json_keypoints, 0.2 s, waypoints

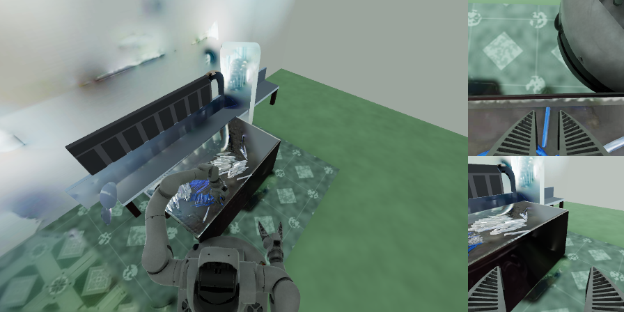R 337 -257 165, 93 1 -38, 1 -100 1, 119. L 523 56 37, -13 -18 -98, -82 57 0, 31. Camera -119 -40 1316, 64 2 -76, 6 -100 2
{"right": {"points": [225.4, -258.2, 210.8, 335.5, -187.7, 164.6, 337.6, -326.5, 166.3]}, "left": {"points": [538.6, 77.2, 153.6, 502.3, 70.2, 36.7, 543.9, 41.5, 36.4]}}

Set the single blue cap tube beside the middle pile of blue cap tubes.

{"left": {"points": [537.2, 75.9, 151.9, 505.4, 67.1, 34.6, 540.2, 42.9, 34.6]}}
